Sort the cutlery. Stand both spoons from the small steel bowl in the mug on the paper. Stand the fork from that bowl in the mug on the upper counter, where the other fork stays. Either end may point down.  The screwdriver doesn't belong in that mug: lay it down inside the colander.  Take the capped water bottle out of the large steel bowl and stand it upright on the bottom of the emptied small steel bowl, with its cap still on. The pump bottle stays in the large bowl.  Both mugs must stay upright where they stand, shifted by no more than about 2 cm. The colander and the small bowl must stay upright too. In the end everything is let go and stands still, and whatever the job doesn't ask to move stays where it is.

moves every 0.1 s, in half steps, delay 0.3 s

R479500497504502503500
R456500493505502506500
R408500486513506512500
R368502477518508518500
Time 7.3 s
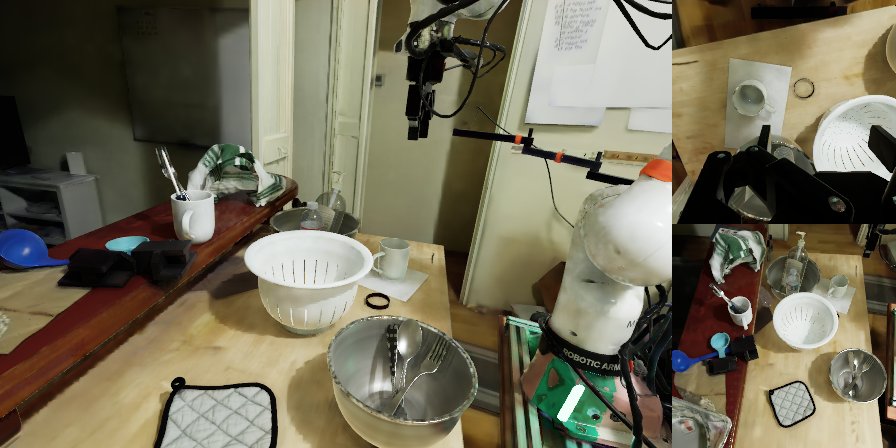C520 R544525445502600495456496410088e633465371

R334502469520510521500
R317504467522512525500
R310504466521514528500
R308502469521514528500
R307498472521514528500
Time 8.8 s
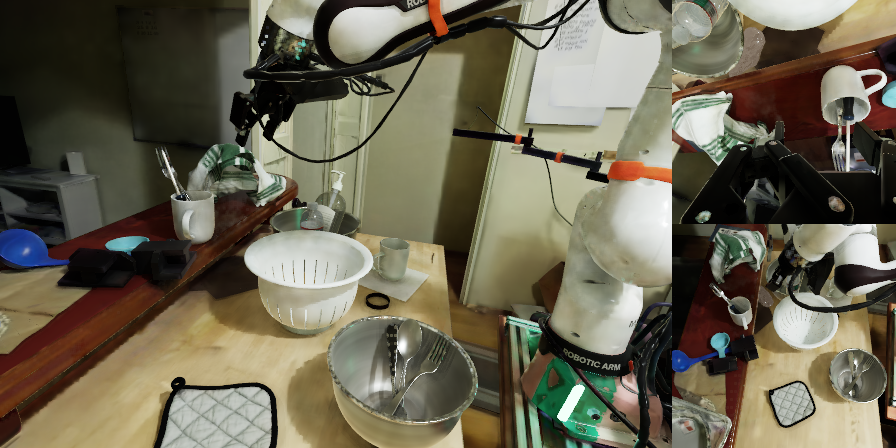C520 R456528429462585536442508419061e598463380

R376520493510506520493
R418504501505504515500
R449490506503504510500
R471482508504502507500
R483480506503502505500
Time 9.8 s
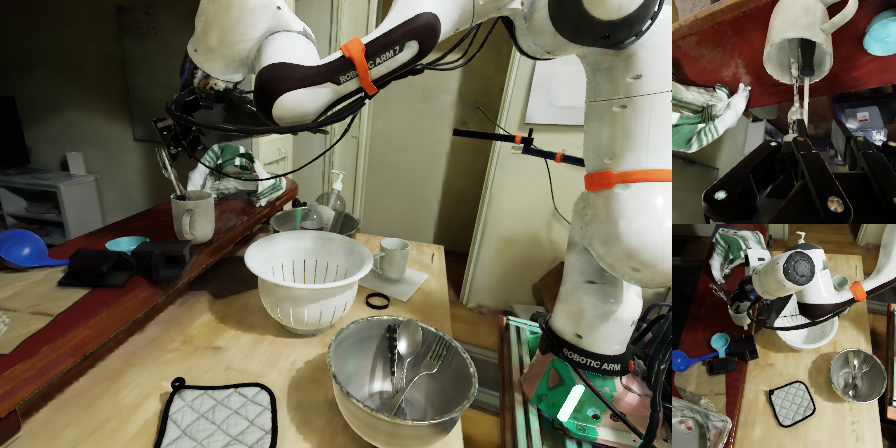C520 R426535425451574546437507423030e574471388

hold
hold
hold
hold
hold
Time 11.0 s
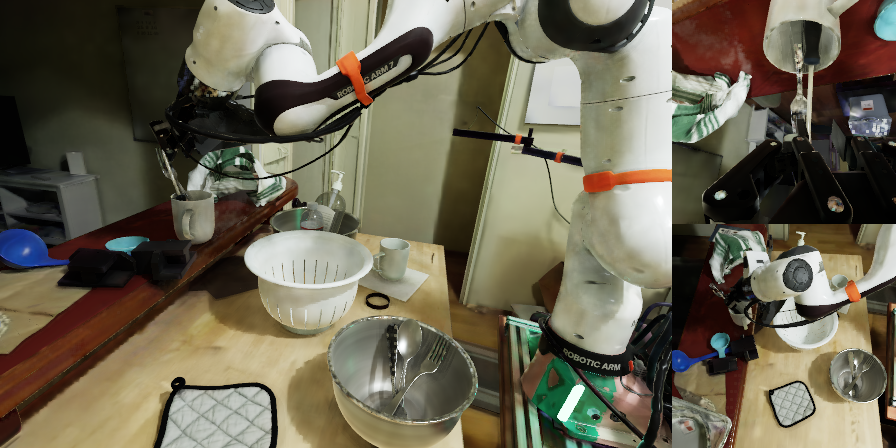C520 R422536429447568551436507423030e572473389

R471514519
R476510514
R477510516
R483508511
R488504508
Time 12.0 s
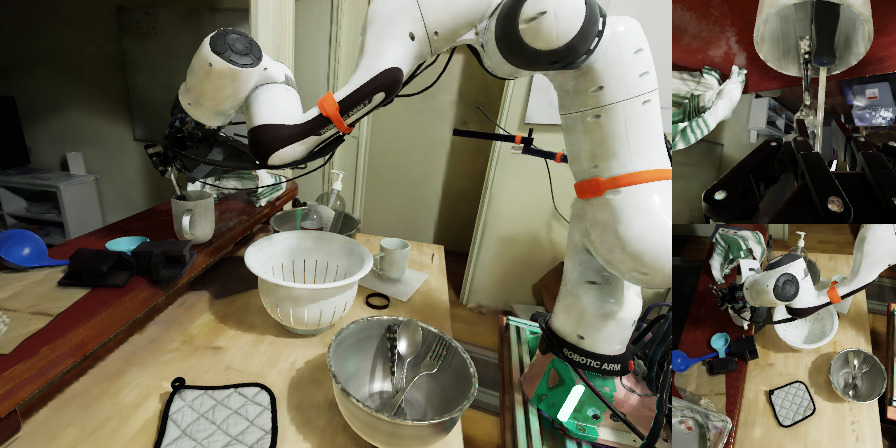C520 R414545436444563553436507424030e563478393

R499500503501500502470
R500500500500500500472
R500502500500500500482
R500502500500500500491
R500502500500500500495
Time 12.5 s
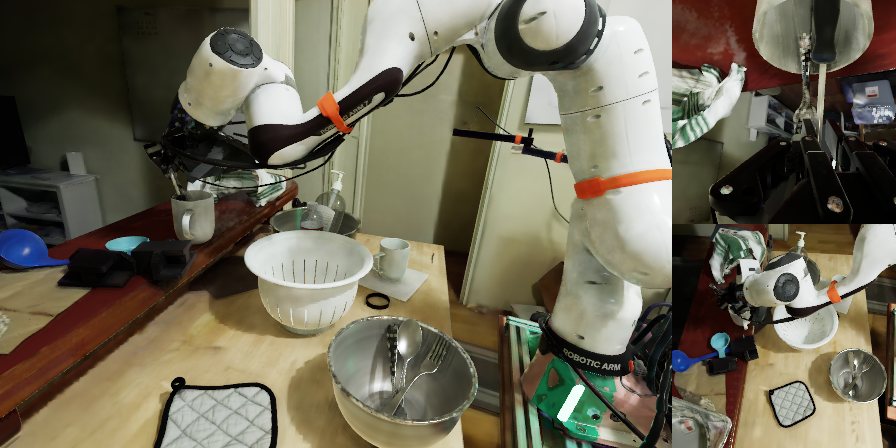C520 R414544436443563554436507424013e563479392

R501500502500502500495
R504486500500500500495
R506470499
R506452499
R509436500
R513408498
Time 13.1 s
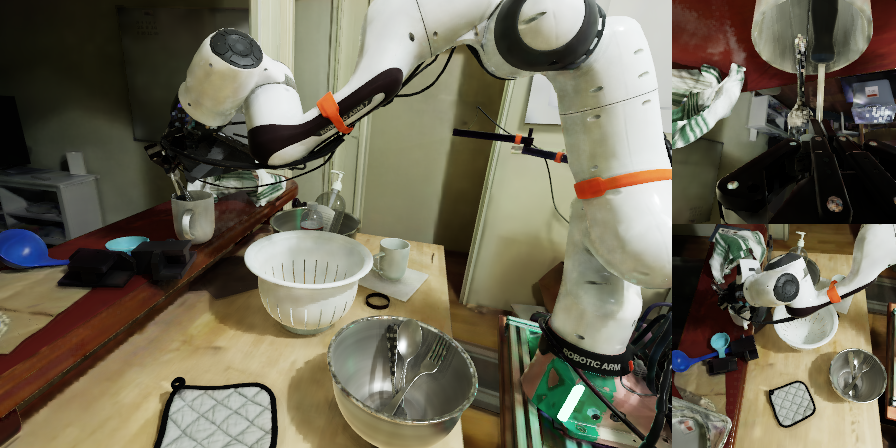C520 R414544436443562554436507424005e563478392

R514388497
R522376495498502492495
R528372493497502490495
R566408489492500484495
R601446487484498477495
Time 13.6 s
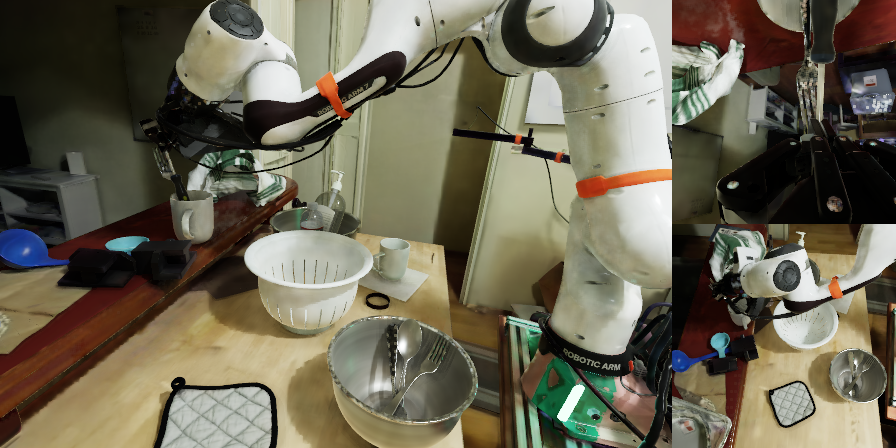C520 R412531437441560554435505424005e566477392

R642502484478498469495
R673544480473498464495
R693574474471496461495
R703588467471496461495
R701598464469496462495
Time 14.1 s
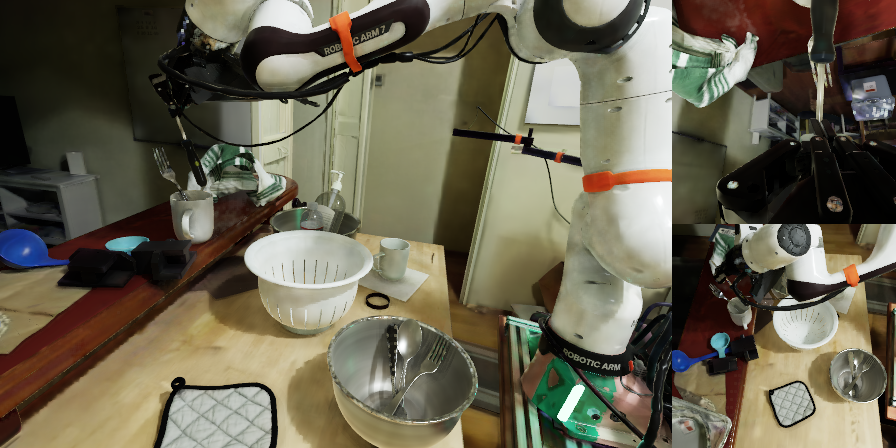C520 R422517437446568550435503424005e574472389

R696606462469494462495
R683620464469494462495
R669632466468494463495
R647646471468494463495
R627654472466494463495
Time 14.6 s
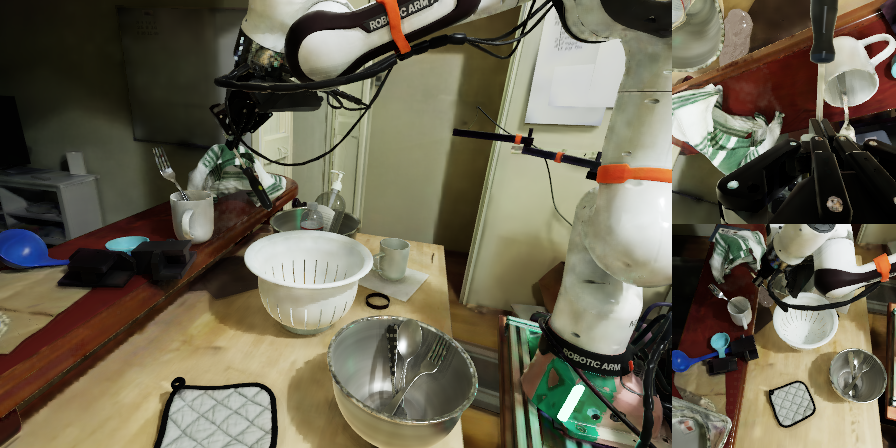C520 R450533434462586535435502424005e589465385

R601648474468494467495
R580640476471496470495
R556610478477496476495
R541586479479496481495
R529548481485494488495
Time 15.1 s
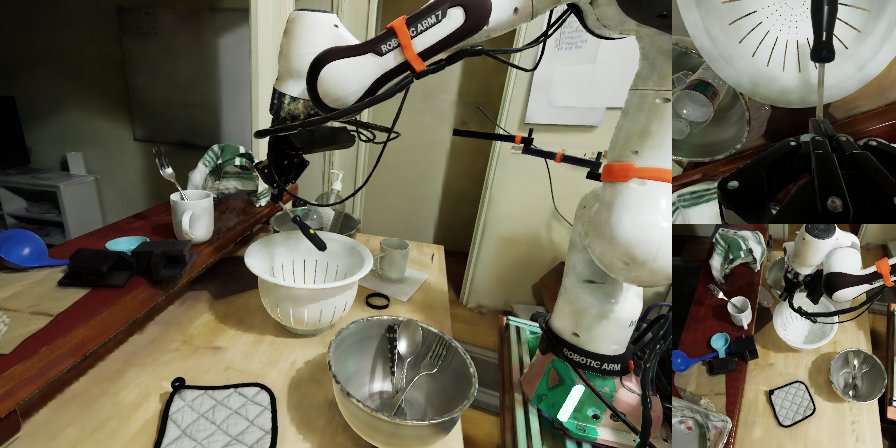C520 R472559431482597518436502423005e593464385

R523522484487494493495
R519504484491496496495
R519496484492496497495
R517496485494496496495
R517496485494496496495
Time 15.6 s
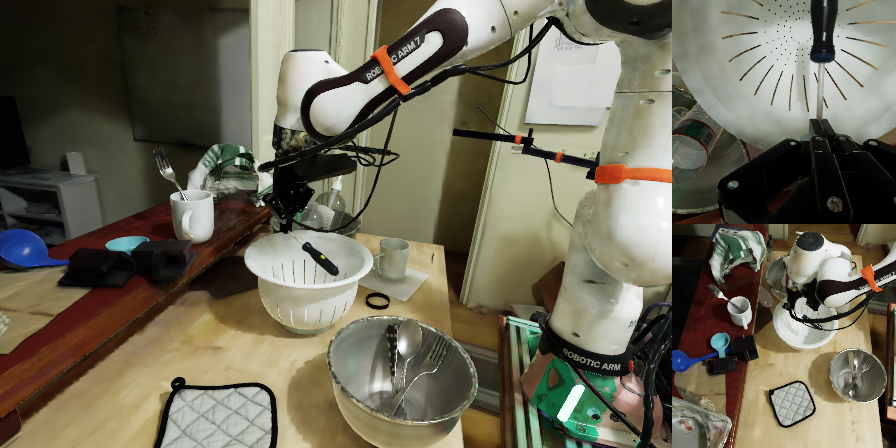C520 R476573431490599511436502423005e588465387

R518496487494496496495
R515494490
R513494494
R507496496
R505500497
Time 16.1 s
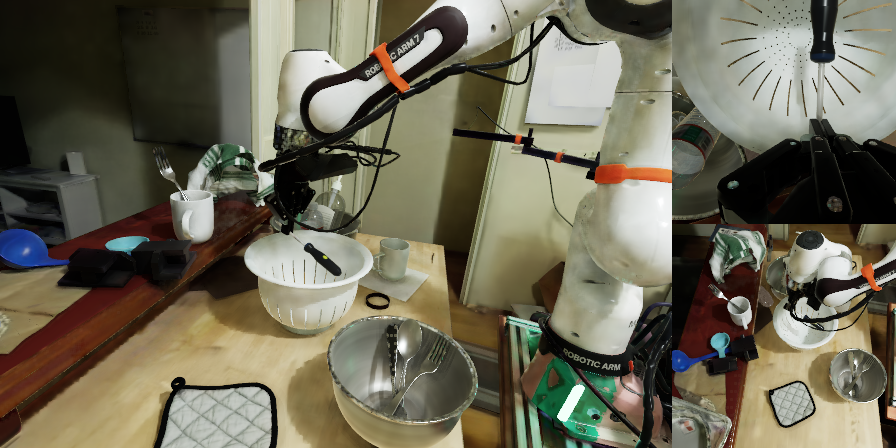C520 R477573429491599508437500422005e588465387

R504502498
R502504499
hold
hold
hold
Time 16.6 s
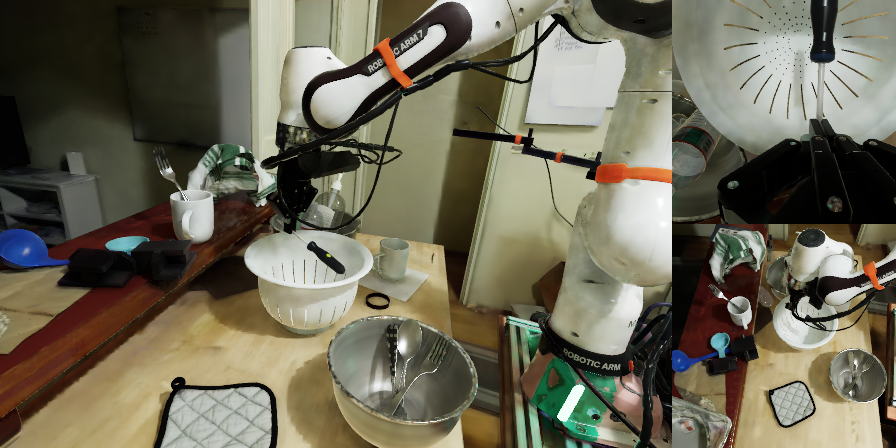C520 R478573429491599507438500422005e589465387

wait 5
R495522503
R496546504
R493578508
R490604512
R489604514
R489594514
R489574514
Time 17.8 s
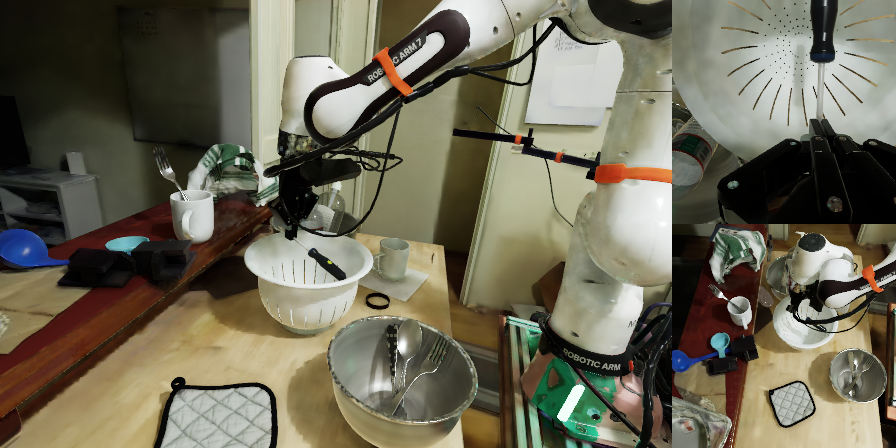C520 R479578428491599507438500422005e588466388

R489560514
R492550515
R494546514
R496536513506500499495
R496526513506500499495
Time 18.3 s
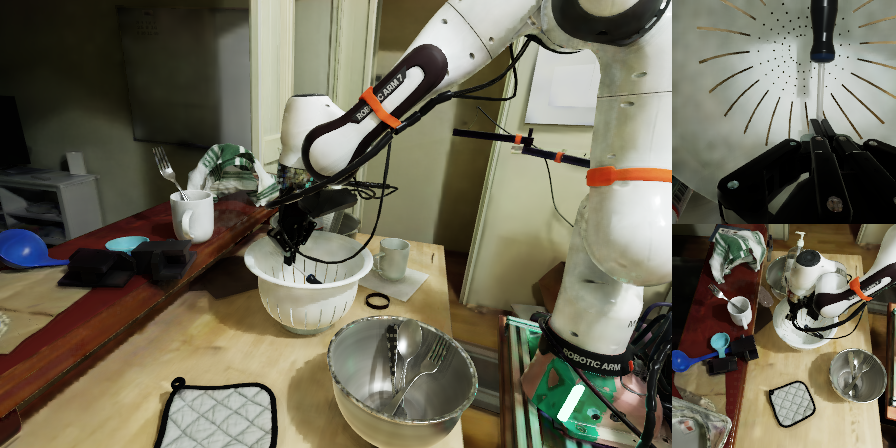C520 R478592429491599505438498422005e581468391

R495516512506500499495
R495510512506502499495
R495510512506502499523
R495510512506502499523
R493510508504502500522
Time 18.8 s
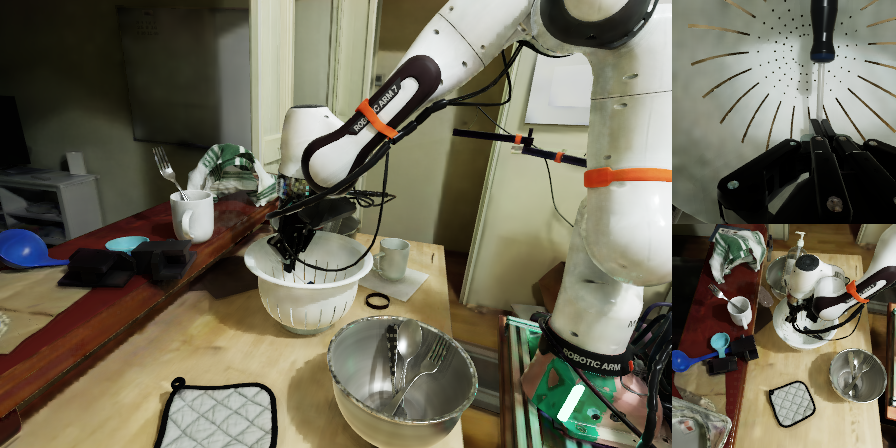C520 R478596429491599505438498421005e579470393

R493508504503500501513
R493506499
R495502498
hold
hold
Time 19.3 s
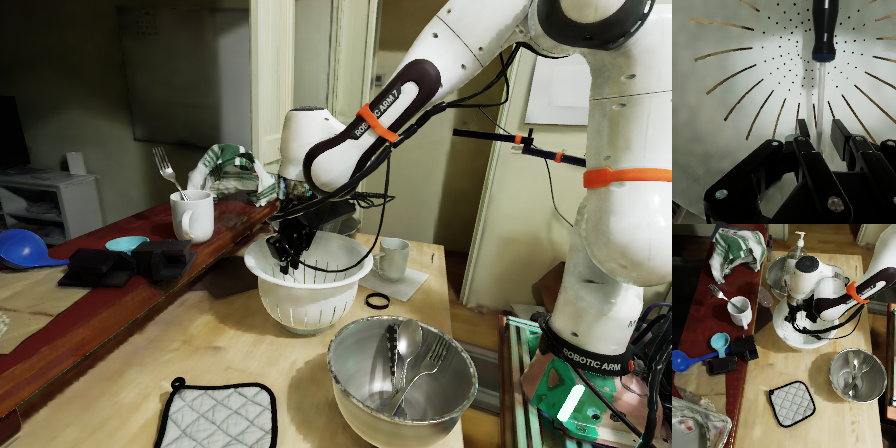C520 R478597431491599507438500422028e578470393

hold
hold
hold
hold
hold
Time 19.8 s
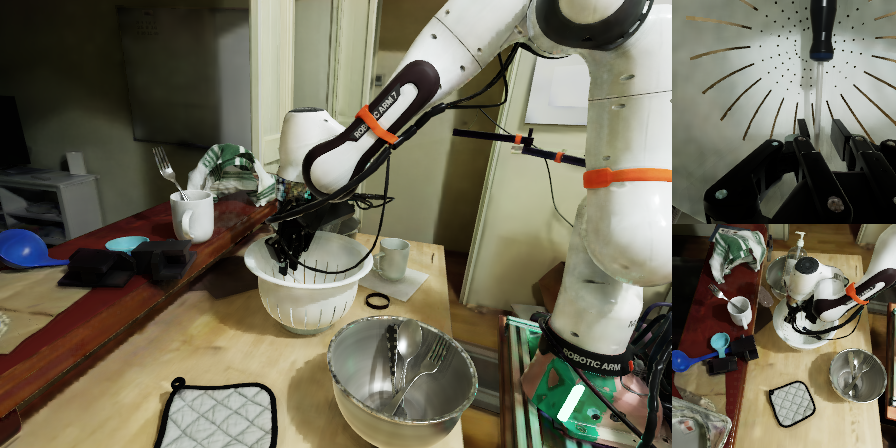C520 R477597431491599508438500422028e578470393

hold
R504484498497506499500
R506468495497514499500
R512432492496526500500
R521400485493538499500
R529360478491550500500
R537332470488560499500
R556334443487572500500
R576350419487580500500
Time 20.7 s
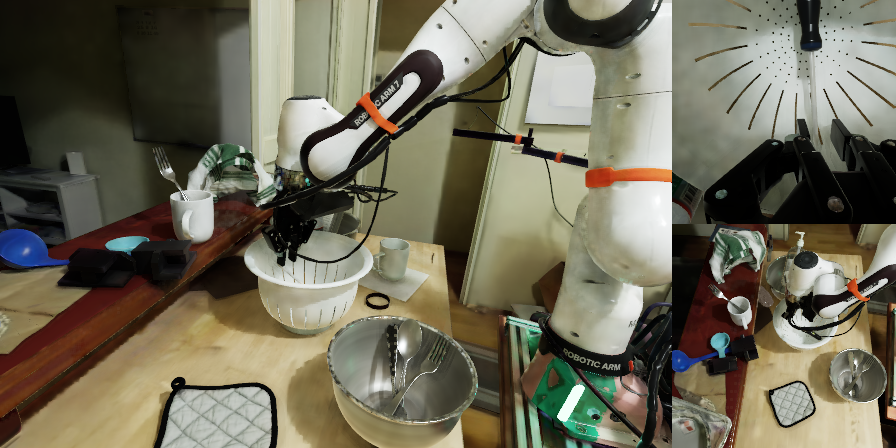C520 R476590431491599508428499431028e581469391

R602396386487582500500
R619438364487582500500
R636478348487578500500
R645500344488574499500
R649510347490572498500
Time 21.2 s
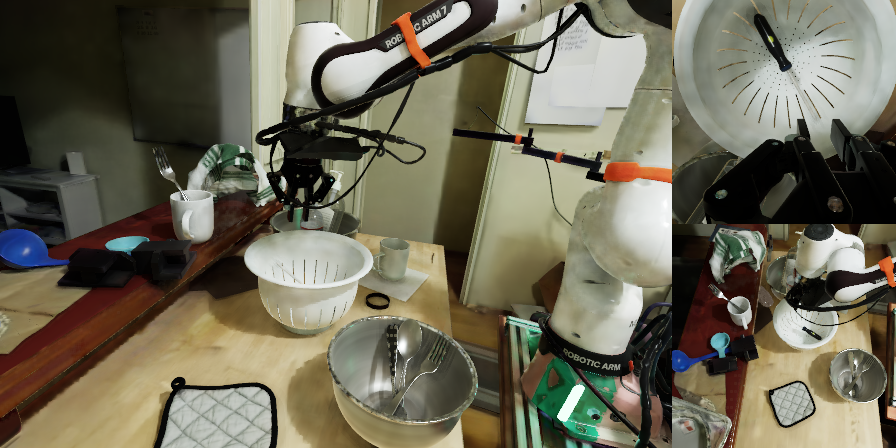C520 R484563422493600507405496471028e598463382

R649512351491572500500
R648512354493572499500
R648512358493572499500
R645522362494574501492
R643530365496576500492
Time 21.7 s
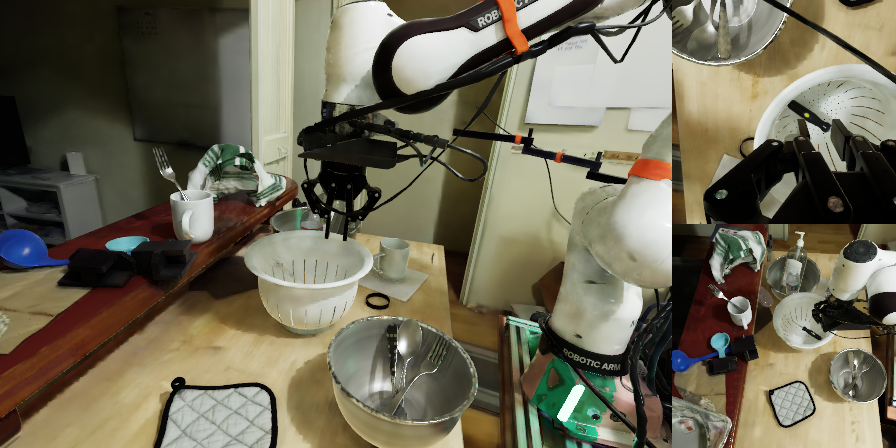C520 R504562395497600504402496517028e620463370

R629564383496578500494
R616592401497580499500
R590616434497568499500
R563628461498556501500
R535614485498538501500
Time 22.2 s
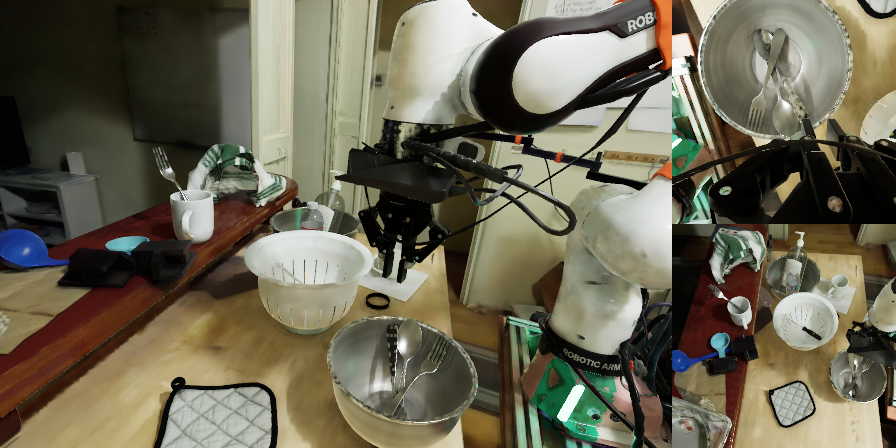C520 R526567368499600501420499559020e641470360

R519596497498522501500
R508562498496512502500
R504538498496508500500
R503522496496506500500
R501514497496506502500
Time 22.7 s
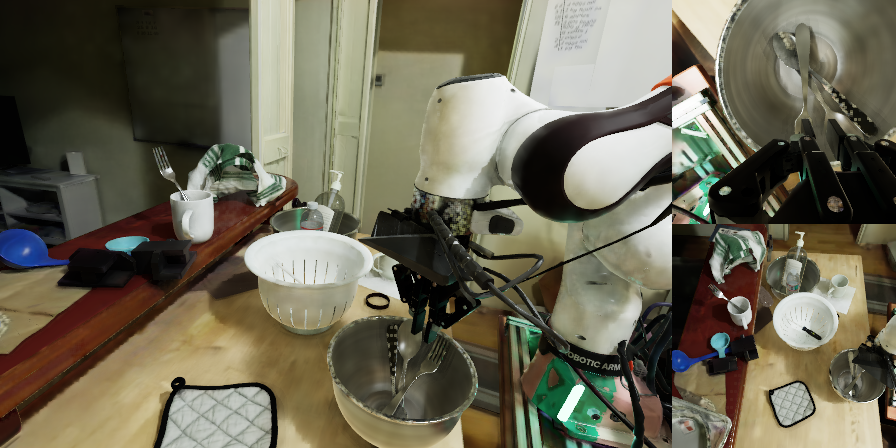C520 R535585362500600502438499578020e646473356

R501512497496506502500
R501512497496506502500
R503512501
R503508505
R501504506
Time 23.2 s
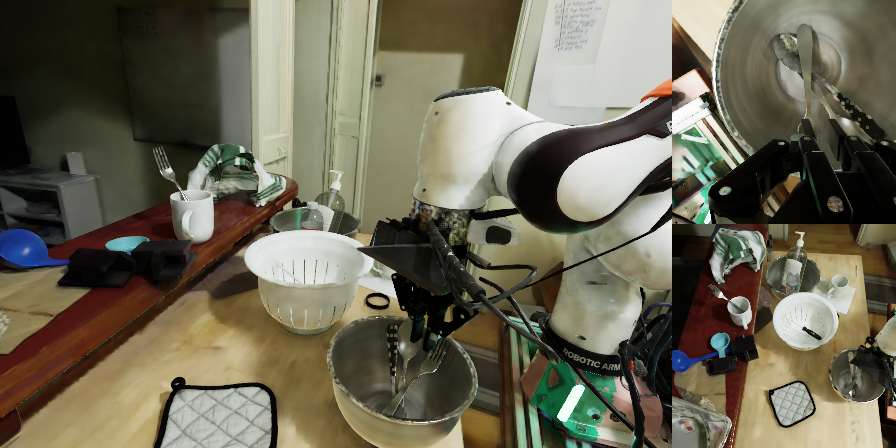C520 R535588361500600501439500579020e644472356

R500500504
hold
hold
hold
hold
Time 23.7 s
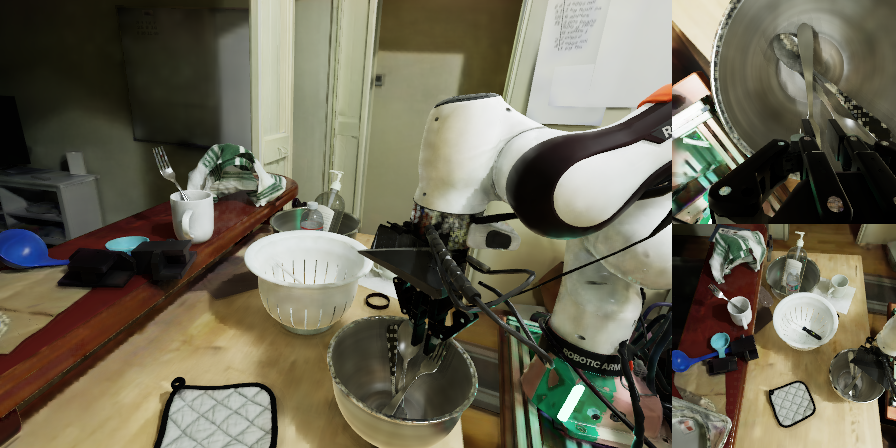C520 R536589361500600500441500581020e644472356

R496518497
R496538496
R497556495
R500570496
R501562497
R501552497
R501542493
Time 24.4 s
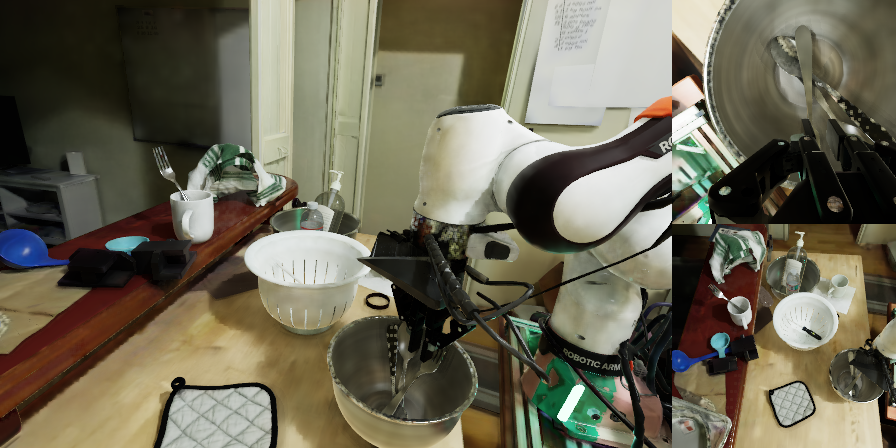C520 R535593361498600501441498581020e641471355

R501536493
R502534490
R504532491
R504524491e472494498
R504518494e480496496
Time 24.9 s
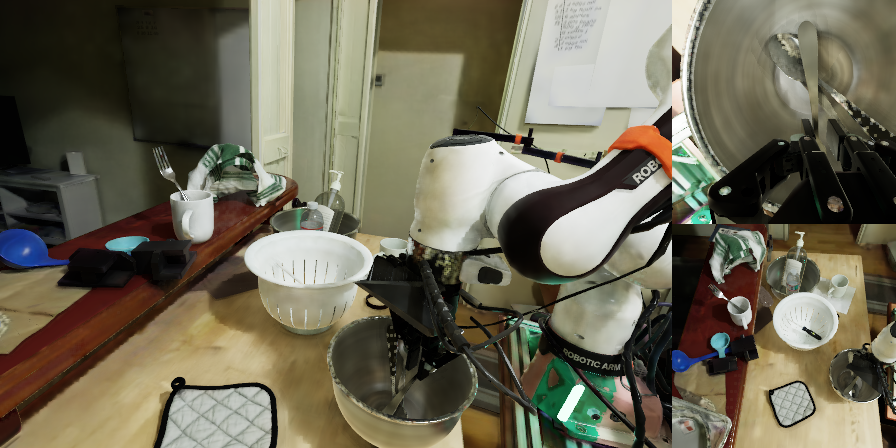C520 R535601361499600501441499581020e633468357

R503510496
R501506497
R501504497
R499504498
R499504498499496498479
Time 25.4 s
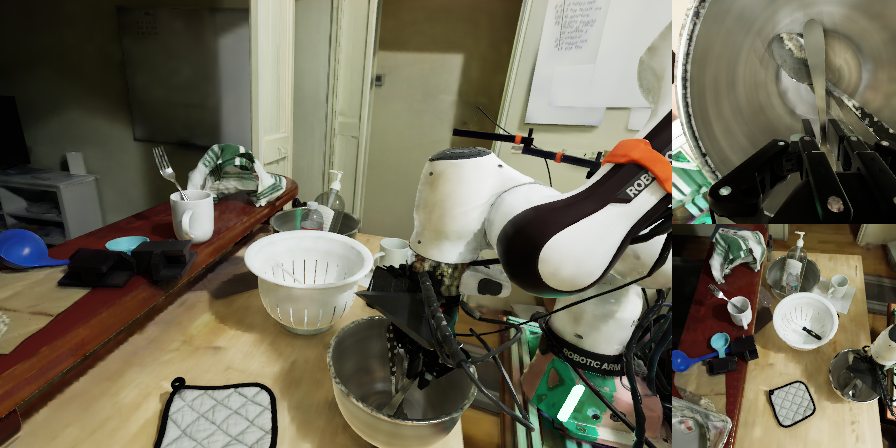C520 R536604360500600501442499581020e629467356

R499504498499498498479
R499502498499498498481
R500500496500500500491
R500500496500500500493
R500500496500500500493
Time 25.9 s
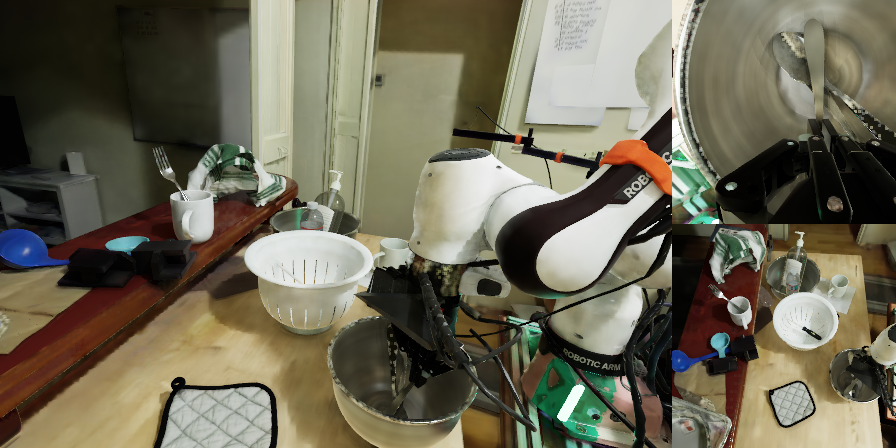C520 R536605360500600500441500581008e629467356

R500500496500500500493
R500500496
R500500496
R500500496
R500500496
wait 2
R497480495
R493460490
R494424492
R494390496
R493354508501498502493
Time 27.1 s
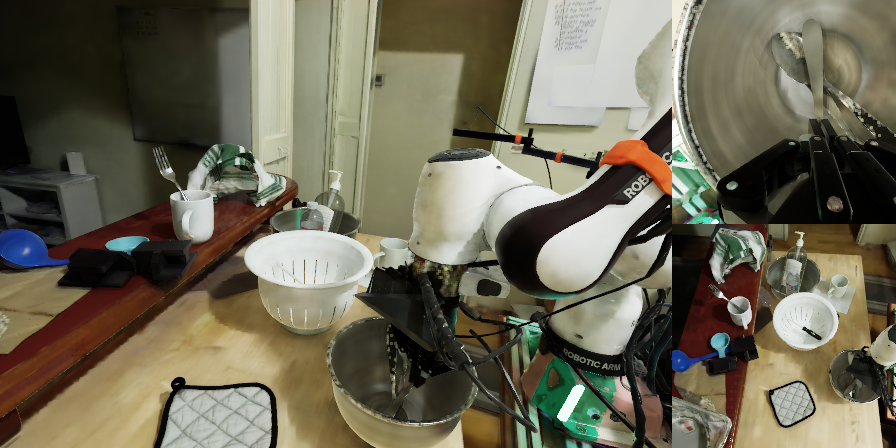C520 R535604360500600500440500580007e630467356

R494332519504494504493
R480326535506480508493e601552474
R465330547506468513493e567538482
R440346564507450514493
R420362581508438516493
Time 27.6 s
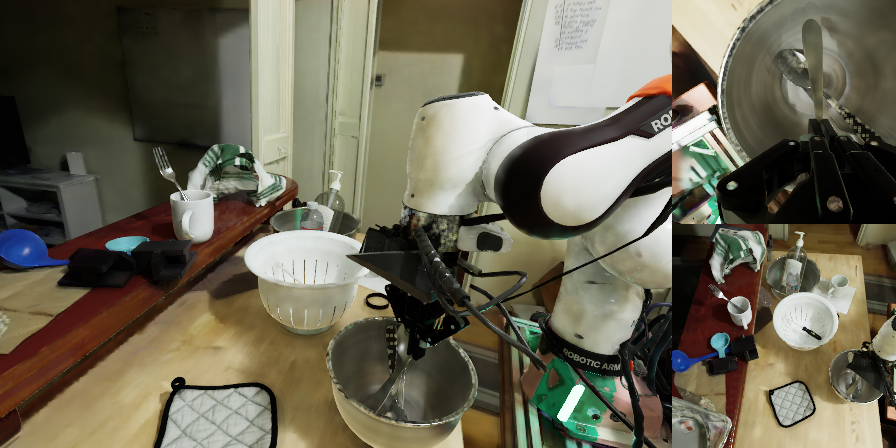C520 R531586357500600498439502579007e639471354

R397384594510426515493
R383400601512418514493
R369412604514412515493
R358420605518410518493
R354422605521408519493
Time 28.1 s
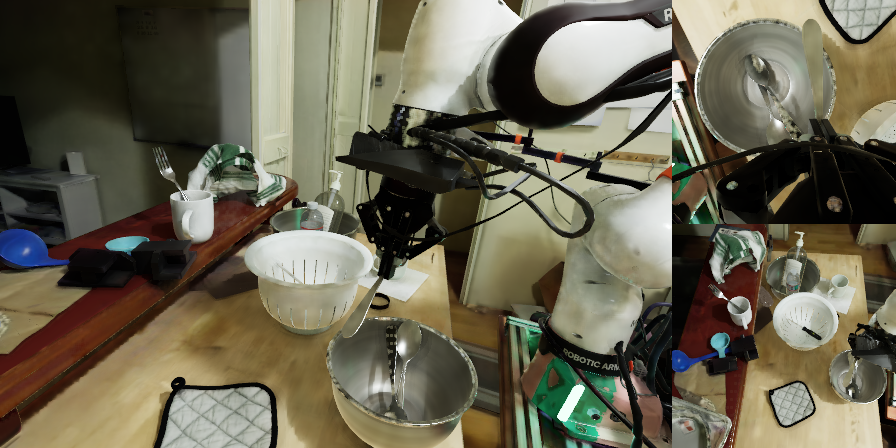C520 R517559366487599500416489553007e643472355

R351422604523408520493
R351420604528408520493
R352418602530408520493
R351418600533410521493
R351416595536410522493
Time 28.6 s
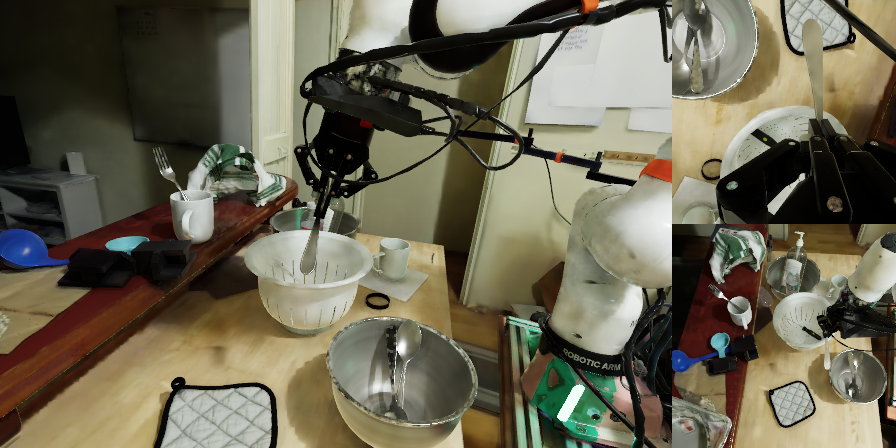C520 R491544383473596499404473497007e627465365

R350418598540412522493
R348420599545412522493
R346432602548412525493
R340444605552412523493
R340462605553416525493
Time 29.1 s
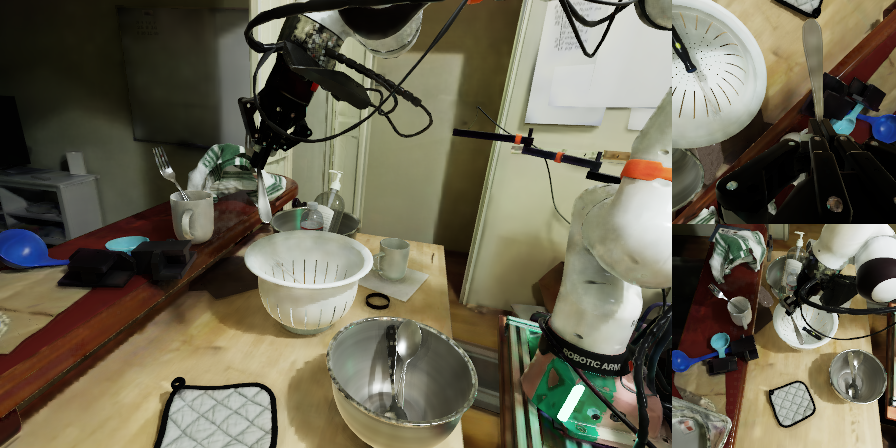C520 R464531400459591498427465441007e608462376

R337476602553418525493
R351486591547428523493
R367488583544438520493
R398486569535454516493
R424478554529466512493
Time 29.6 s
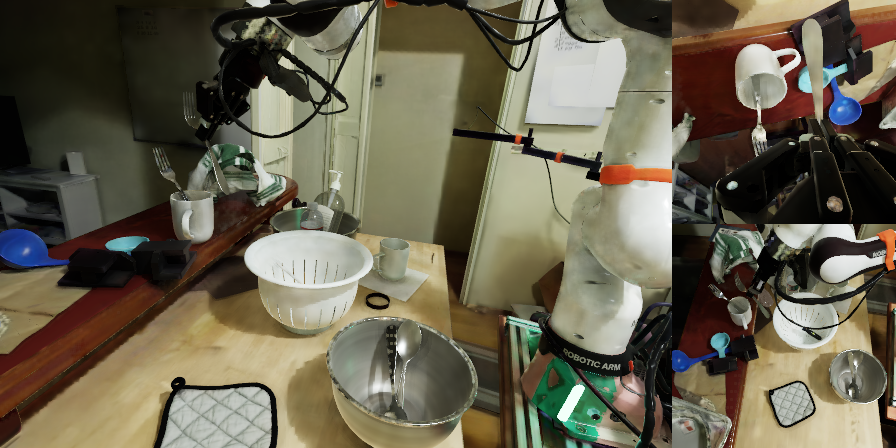C520 R437525417446584499474482405007e587466385

R454472537518478509493
R475468522513486507493
R491468513507492505493
R498470510504494504493
R503472510504496503493
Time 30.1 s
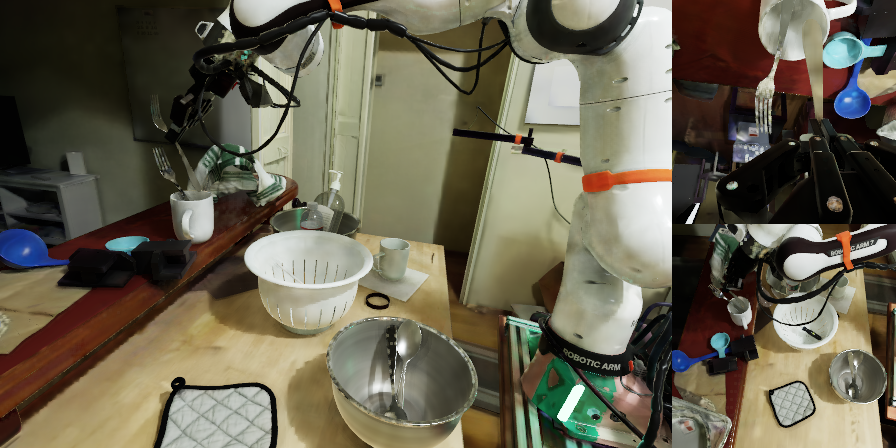C520 R420527427440580499499497400007e573472392

R504474509504496503493
R504478509
R506486504
R509494500
R509498496
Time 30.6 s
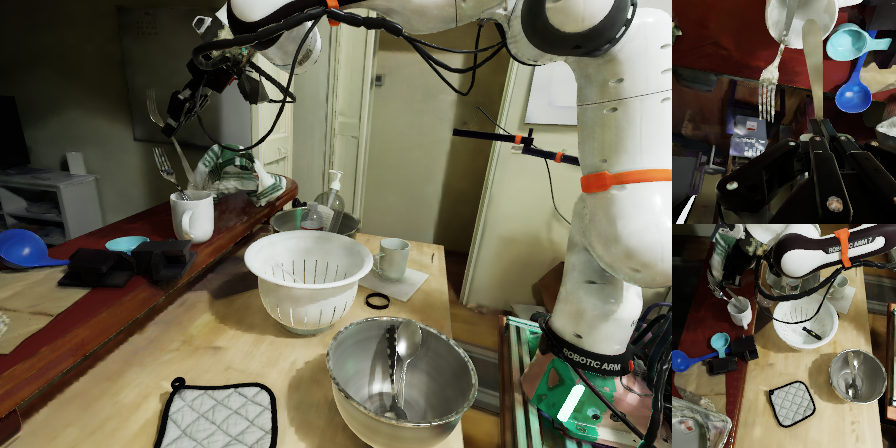C520 R419525428438579499501499400007e572473392

R509500496
R509500496
R508500498
R506500499
R504502500
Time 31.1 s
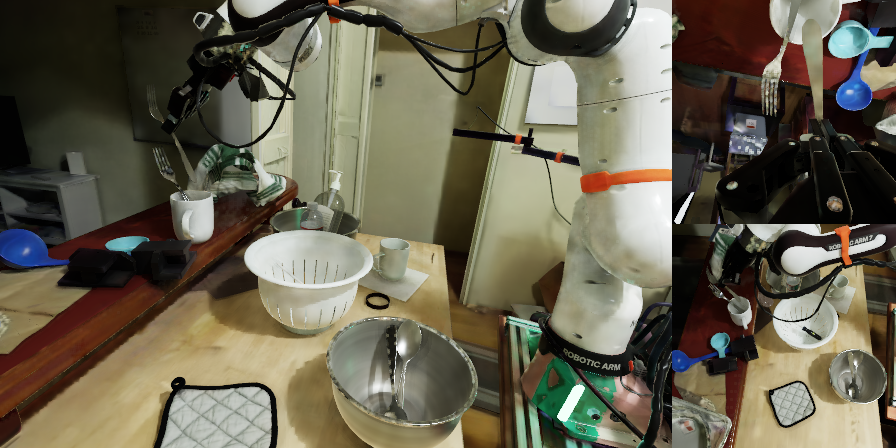C520 R419523428438579499502500400007e572473392

R504504500
R503504501
R503504501
R502504499
hold
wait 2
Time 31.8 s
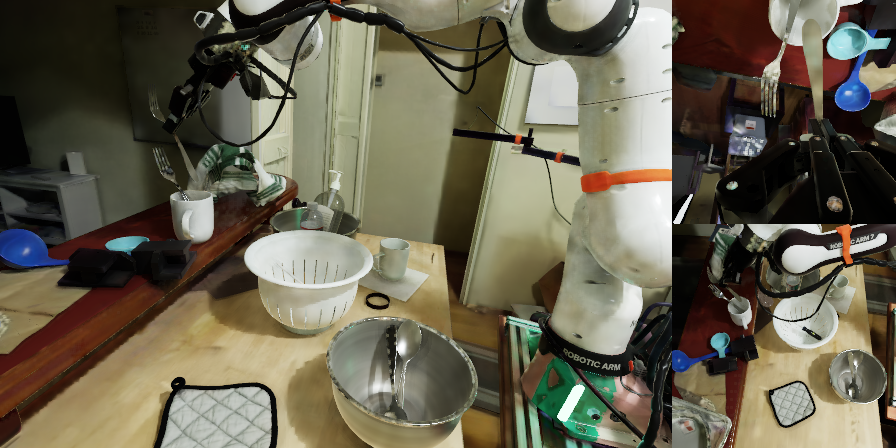C520 R420523428439579499502500400007e572473392

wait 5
R494516501498502501493
R489534501494502501493
R487560500492502502493
R482578500492500502493
R483592502
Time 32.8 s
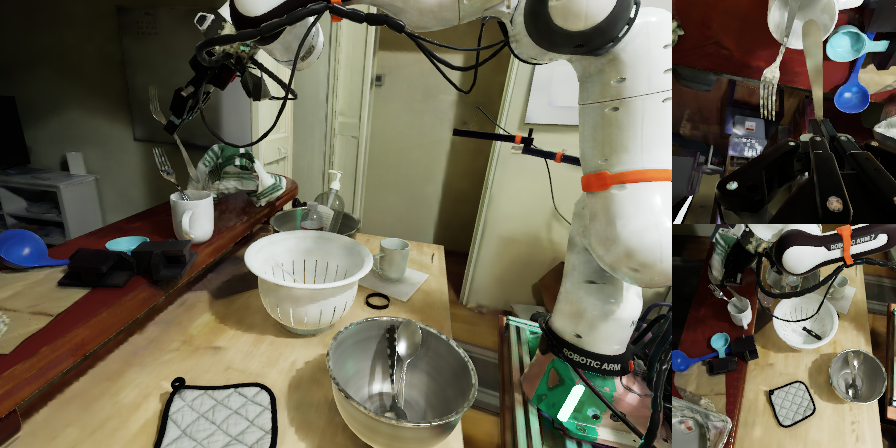C520 R420524428439579498502499400007e572473392

R486596503
R488582504
R490564503
R492548502
R492538502
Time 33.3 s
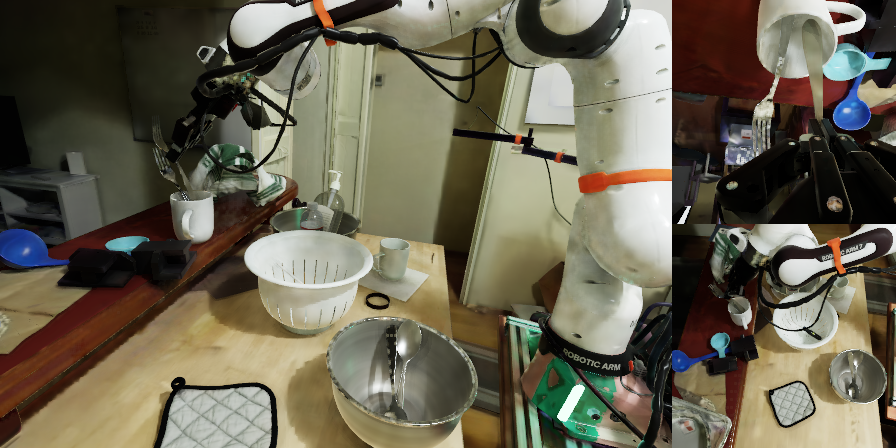C520 R420539427440580495501494400007e571474393

R492534502
R490534503
R488524504
R487516505
R485508505
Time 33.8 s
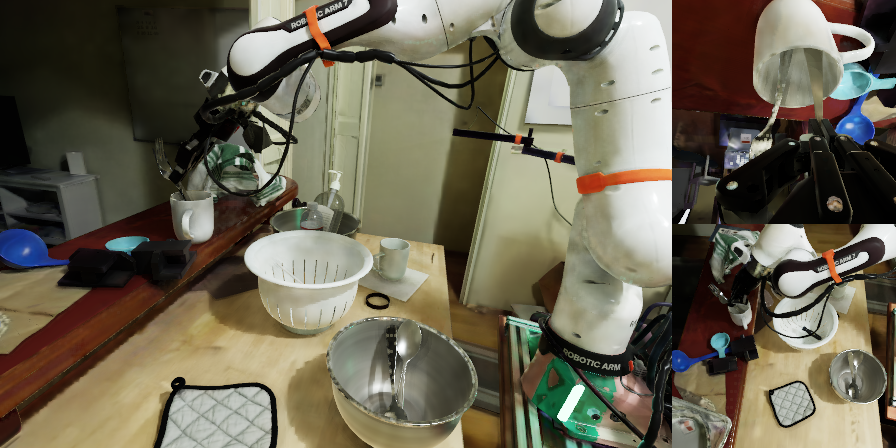C520 R421548426440580495501494400007e569475394

R485504505
R487504506502500504525
R488502504501500502525
R490500503500500500524
R492498502500500500515
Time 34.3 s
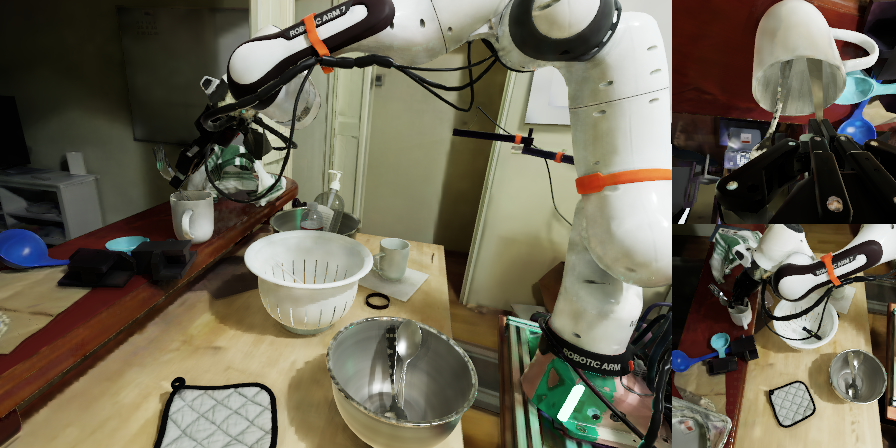C520 R421550426439579495501495400007e569475394

R494498501500500500506
R496498500
hold
hold
hold
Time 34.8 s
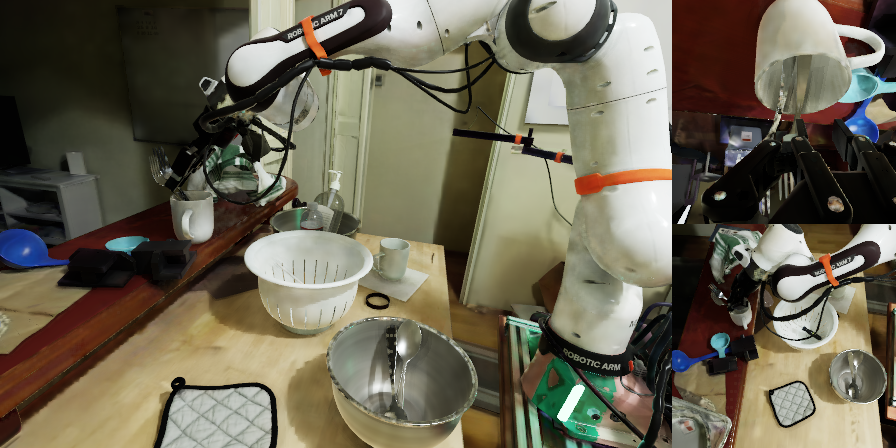C520 R419550427438579495501495400031e568476395

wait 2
R513480500
R522460500
R541426502
R562398503
R590394493495506494500
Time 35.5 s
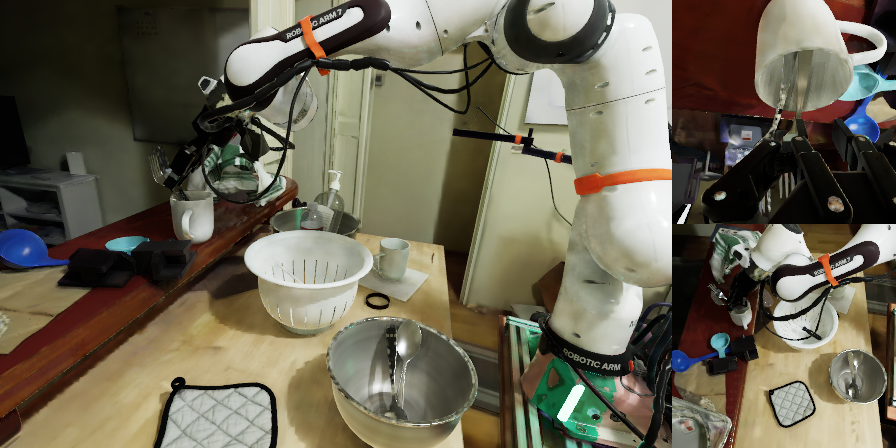C520 R419549427438578495501495400031e569476394

R612402482488512490500
R641450460477524480500
R664494442469536473500
R682536426463546467500
R694562418460552464500
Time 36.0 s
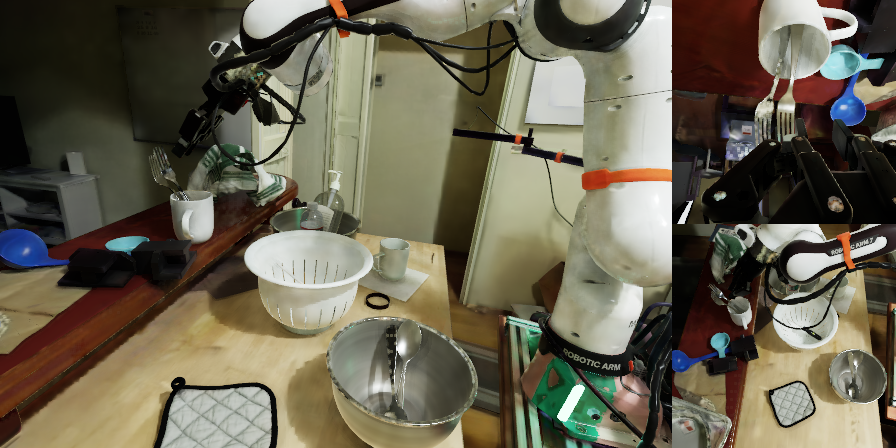C520 R426532426439579494500492400031e577470391

R700574413461558463500
R703576409461560463500
R702574407463562463500
R702572407465564462500
R700570408467566461500
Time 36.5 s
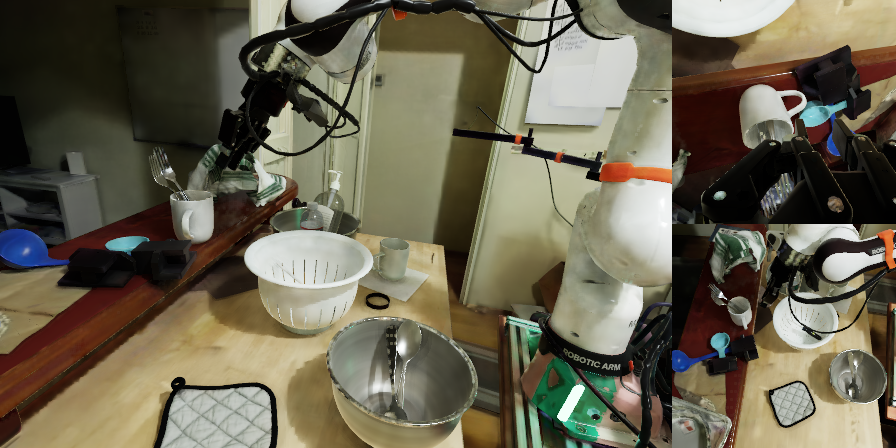C520 R452538413453588489471473408031e595464383

R698570409469566462500
R696570413472568463500
R695570415474568462500
R690574415478570460489
R685580418479572459489
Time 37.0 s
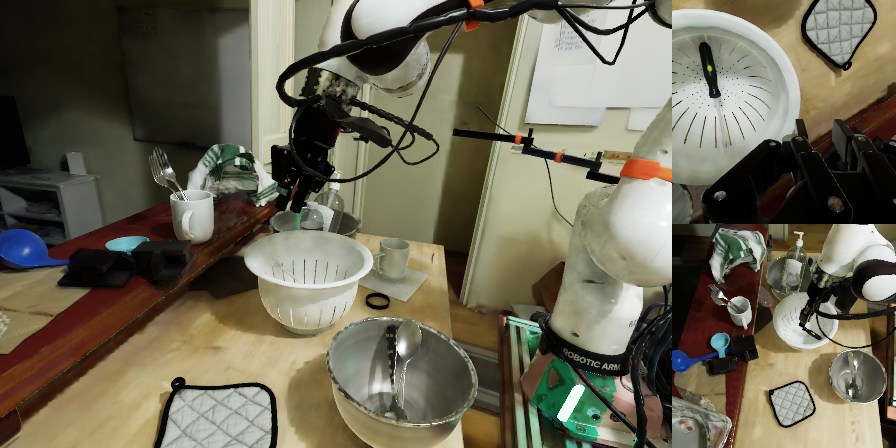C520 R483551396472594483433468433031e613462373

R668596420483572457491
R653614421486574455500
R620626431491566460500
R591632441494558465500
R556614460496540479500
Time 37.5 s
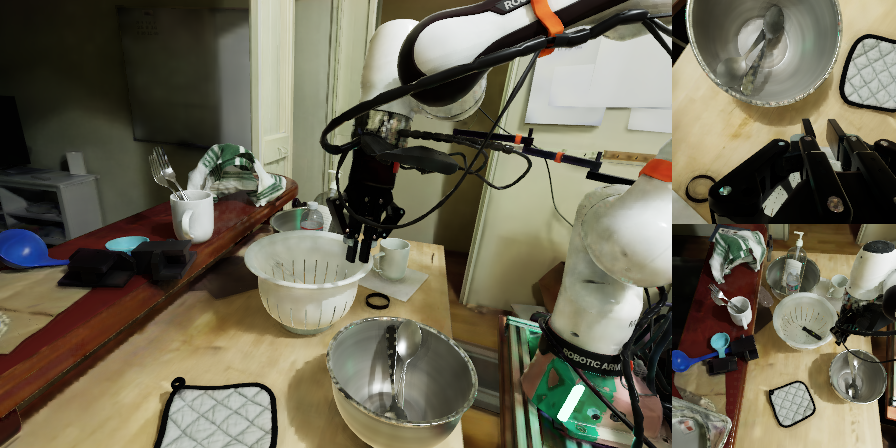C520 R513566379490597477407483468020e628465363

R530596476499528489500
R515564490500518496500
R509538496499514498500
R505520497499512498500
R504512500500510500500
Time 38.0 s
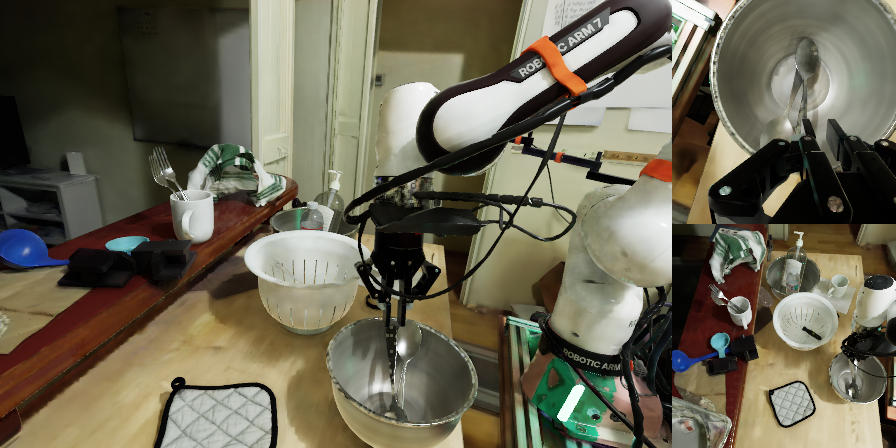C520 R526586369501597475400499492020e628466360

R504508500500510500500
R504508500501510502500
R506508499500508500500
R507506501
R506504499
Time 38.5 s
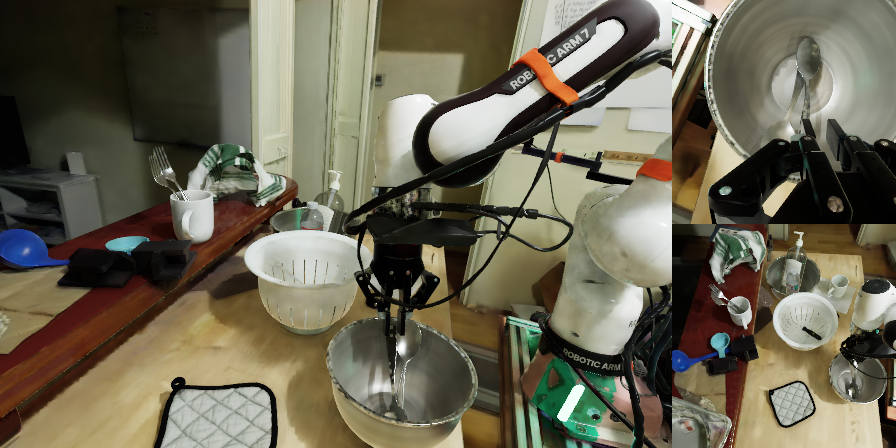C520 R526589368502597474400500495020e625465361

hold
hold
hold
hold
hold
